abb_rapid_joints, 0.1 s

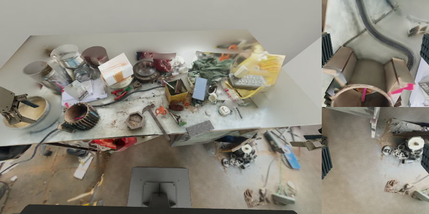R joints 95 28 68 94 -49 38 -36, 398 -623 93, 16 7 -99, 36 -93 0, 76. L joints -47 25 6 -83 84 -101 49, 482 573 137, 0 0 -100, 92 39 0, 75. Base. Head 0 62. Camera 303 2 572, 47 0 -88, 2 -100 1
T_ROB_R: MoveAbsJ [95.4,28.4,68.4,94.3,-49.2,37.8,-35.8], vmax, fine, tool0;
T_ROB_R: g_MoveTo 75.6;
T_ROB_L: MoveAbsJ [-46.8,24.6,6.3,-83.2,83.7,-101.1,48.8], vmax, fine, tool0;
T_ROB_L: g_MoveTo 74.7;
Set_base [0.0,0.0,0.0];
Set_head [0.0,62.1];

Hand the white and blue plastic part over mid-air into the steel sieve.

T_ROB_L: g_MoveTo 75.6;
Set_base [4.5,8.9,1.0];
Set_head [0.0,62.0];
